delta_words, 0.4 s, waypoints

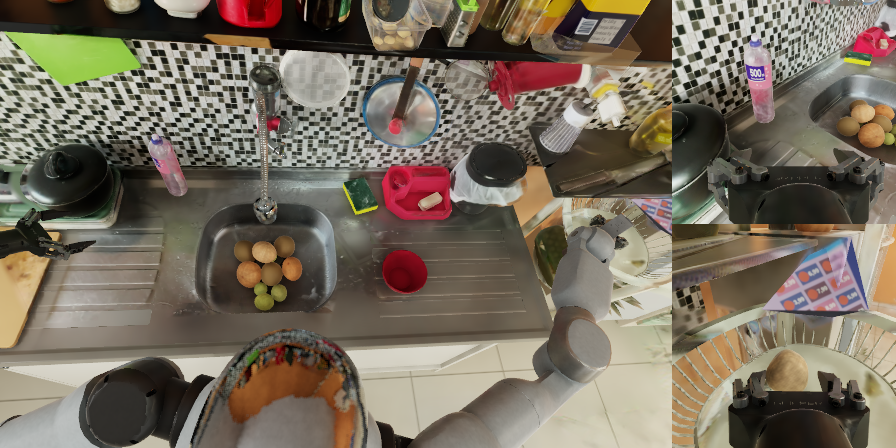R 936 906 549, 77 46 45, 51 -1 -86, 66. L -496 833 430, 56 57 60, 73 1 -69, 102. Camera 1113, 10 87 49, 99 -11 0

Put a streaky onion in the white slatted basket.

R left 63 up 69 near 40 tipaway 0 open 1
